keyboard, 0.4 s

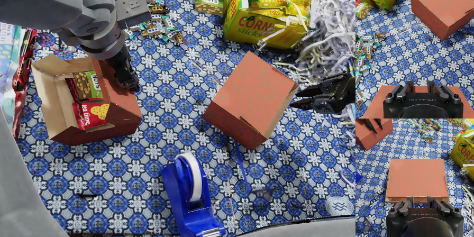R 446 734 497, -44 86 28, 53 -1 85, 31. L 112 786 517, 43 89 16, 34 0 -94, 30. Camera 855, 22 85 48, 97 -25 0

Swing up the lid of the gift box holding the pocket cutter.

R> a5 f41 s3 i1 j3 x1 L> a31 r58 s10 x1
